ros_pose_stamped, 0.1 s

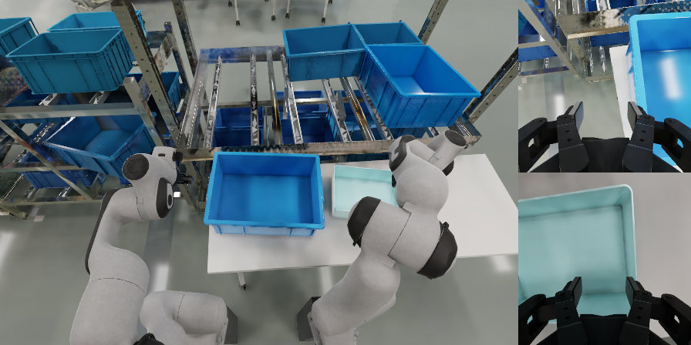R 442 -575 179, 6 8 -100, -27 -96 -9, 51. L 433 298 313, 42 -6 -90, -14 -99 -1, 51. Camera -104 6 1182, 54 0 -84, -4 -100 -3
right_pose: {position: {x: 0.4420, y: -0.5749, z: 0.1792}, orientation: {x: -0.989, y: 0.138, z: -0.023, w: 0.042}}
right_gripper: {position: 0.0512}
left_pose: {position: {x: 0.4334, y: 0.2985, z: 0.3135}, orientation: {x: 0.973, y: -0.071, z: 0.218, w: 0.013}}
left_gripper: {position: 0.0510}

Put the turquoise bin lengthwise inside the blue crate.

right_pose: {position: {x: 0.4462, y: -0.6020, z: 0.1771}, orientation: {x: -0.993, y: 0.113, z: -0.008, w: 0.041}}
right_gripper: {position: 0.0513}
left_gripper: {position: 0.0508}
